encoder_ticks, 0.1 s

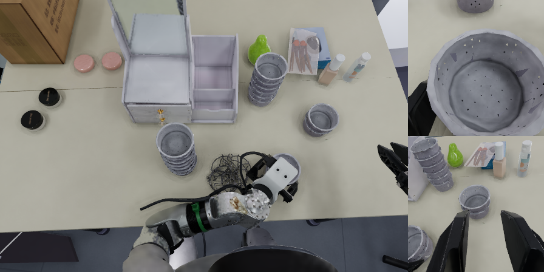R joints 10 -52 -49 -19 59 59 34, 267 -295 172, 87 32 -38, 27 -94 -19, 29. L joints -35 9 -59 -13 -50 44 45, 250 -120 29, 64 -56 -52, -67 -74 -2, 76. Camera 70 62 694, 37 2 -93, 5 -100 0
2156,1459,1490,1829,2720,2723,2438,29,1648,2155,1372,1898,1475,2552,2560,76

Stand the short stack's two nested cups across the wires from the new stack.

2156,1459,1490,1829,2720,2723,2438,30,1652,2153,1358,1903,1485,2534,2547,36
